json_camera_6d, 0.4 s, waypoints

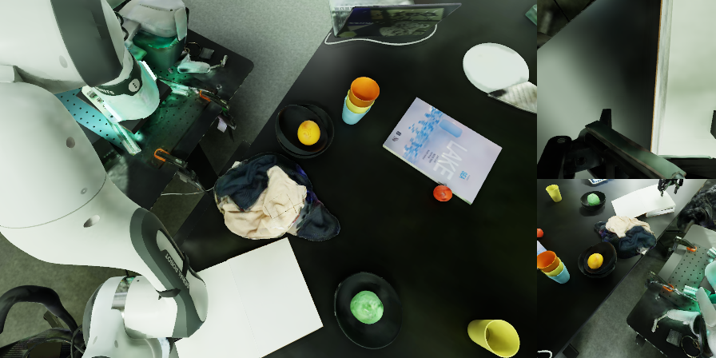R -231 368 712, -1 30 95, 93 -35 12, 89. Camera 835, 0 -30 -95
{"arm": {"position": [-0.231, 0.368, 0.712], "rotation": [-0.374, -0.886, 0.274, 0.927, -0.353, 0.124], "gripper": 0.089}}

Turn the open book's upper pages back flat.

{"arm": {"position": [-0.236, 0.378, 0.719], "rotation": [-0.384, -0.878, 0.285, 0.924, -0.366, 0.116], "gripper": 0.089}}
